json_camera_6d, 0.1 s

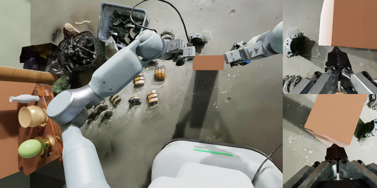R 378 -157 709, -8 -1 100, -37 -93 -4, 0. L 244 -167 757, 74 1 67, -1 100 -1, 0. Camera 991, -41 -1 -91
{"right": {"position": [0.378, -0.157, 0.709], "rotation": [-0.924, 0.377, -0.067, -0.375, -0.926, -0.041], "gripper": 0.000}, "left": {"position": [0.244, -0.167, 0.757], "rotation": [0.672, 0.004, -0.741, -0.013, 1.000, -0.007], "gripper": 0.000}}

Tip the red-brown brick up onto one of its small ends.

{"right": {"position": [0.373, -0.174, 0.709], "rotation": [-0.920, 0.383, -0.084, -0.381, -0.924, -0.045], "gripper": 0.000}, "left": {"position": [0.254, -0.183, 0.749], "rotation": [0.658, 0.014, -0.753, -0.025, 1.000, -0.003], "gripper": 0.000}}
